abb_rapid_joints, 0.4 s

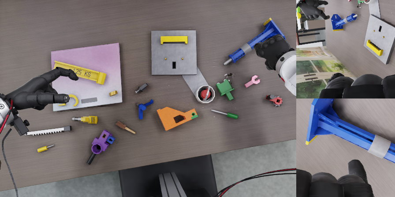R joints -50 -24 35 -90 -50 -14 33, 505 -391 147, -14 -1 -99, -99 -6 14, 56, tips -6 -109 201, 1 -181 198, -3 -123 118, 10 -123 107, 24 -120 99. L joints 34 -16 -35 -87 -51 11 -54, 450 239 387, -28 -96 -6, 66 -15 -74, 73, tips -50 97 200, -41 186 201, -27 122 116, -12 121 111, 6 120 104. Camera 347 50 1167, 8 -1 -100, -16 -99 0
T_ROB_R: MoveAbsJ [-50.0,-24.2,35.0,-90.5,-50.1,-14.0,33.4], vmax, fine, tool0;
T_ROB_R: g_MoveTo 55.6;
T_ROB_R: Set_thumb [-6.1,-109.2,201.1];
T_ROB_R: Set_index [1.4,-181.3,198.3];
T_ROB_R: Set_middle [-2.5,-122.6,118.2];
T_ROB_R: Set_ring [10.1,-123.0,107.3];
T_ROB_R: Set_little [23.5,-120.3,99.0];
T_ROB_L: MoveAbsJ [33.8,-16.2,-34.8,-87.5,-50.6,10.6,-54.3], vmax, fine, tool0;
T_ROB_L: g_MoveTo 73.3;
T_ROB_L: Set_thumb [-50.0,97.3,200.0];
T_ROB_L: Set_index [-41.1,186.0,200.9];
T_ROB_L: Set_middle [-27.5,122.3,116.5];
T_ROB_L: Set_ring [-11.8,120.6,111.4];
T_ROB_L: Set_little [6.1,119.5,103.6];

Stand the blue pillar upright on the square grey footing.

T_ROB_R: MoveAbsJ [-51.1,-27.1,29.5,-85.5,-69.9,-15.2,19.3], vmax, fine, tool0;
T_ROB_R: g_MoveTo 54.7;
T_ROB_L: g_MoveTo 74.8;
T_ROB_L: Set_thumb [-49.3,97.9,200.1];
T_ROB_L: Set_index [-40.4,185.3,200.9];
